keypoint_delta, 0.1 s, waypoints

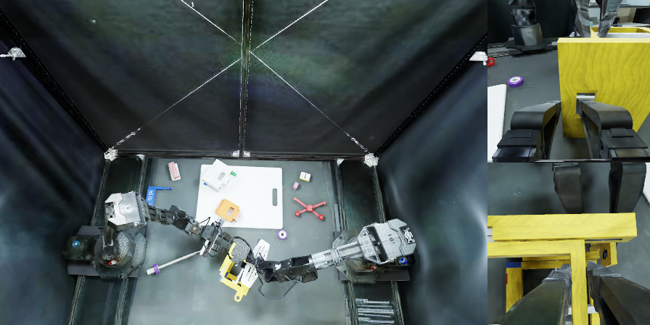R 11 1109 146, -56 77 30, 46 -1 89, 9. L -9 1185 187, 87 25 -41, -43 0 -90, 18. Camera 1254, 2 91 42, 100 -3 0

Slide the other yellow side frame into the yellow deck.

R508502512504500507495500492 L500500500508500516492500484
